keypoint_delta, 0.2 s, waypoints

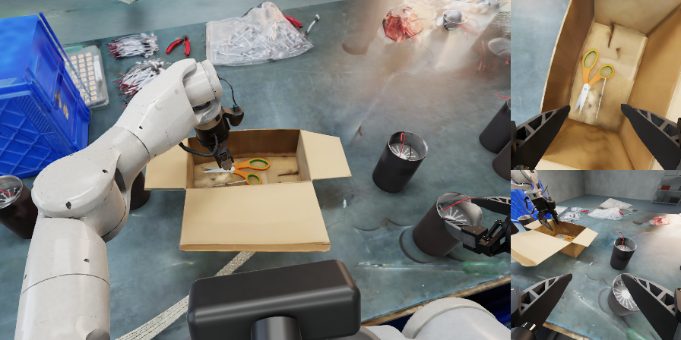R 387 583 311, -42 60 69, 86 2 51, 82. L -91 720 559, 15 99 6, 38 0 -92, 82. Camera 849, 0 82 58, 100 0 0

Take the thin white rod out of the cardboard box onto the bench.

L498590496501499498501500498
